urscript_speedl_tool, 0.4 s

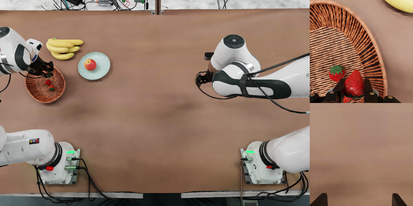R 265 872 416, 1 100 0, 100 -1 1, 89. L -620 934 522, -1 100 3, 92 0 38, 30. Camera 1024, -1 94 35, 100 1 0

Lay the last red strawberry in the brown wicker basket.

speedl(in_tool([0.000, 0.000, 0.000, 0.00, 0.00, 0.00]), a=5) # right
rq_move(0) # right
speedl(in_tool([0.064, -0.085, 0.031, 0.00, 0.00, -0.08]), a=5) # left
rq_move(254) # left
